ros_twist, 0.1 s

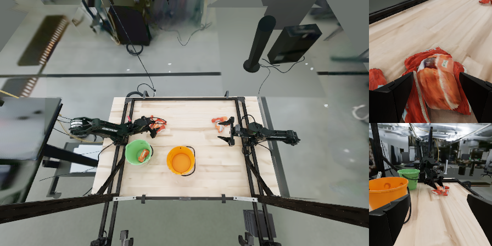R 22 -217 195, 10 99 0, 99 -10 4, 80. L 122 214 36, 45 -66 -60, -79 -61 8, 62. Camera -287 -14 1044, 39 2 -92, 0 -100 -1

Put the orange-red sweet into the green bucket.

right_twist: {linear: {x: 0.000, y: 0.000, z: 0.000}, angular: {x: 0.00, y: 0.00, z: 0.00}}
right_gripper: {position: 0.080}
left_twist: {linear: {x: 0.008, y: -0.008, z: -0.020}, angular: {x: 0.00, y: 0.00, z: 0.00}}
left_gripper: {position: 0.063}
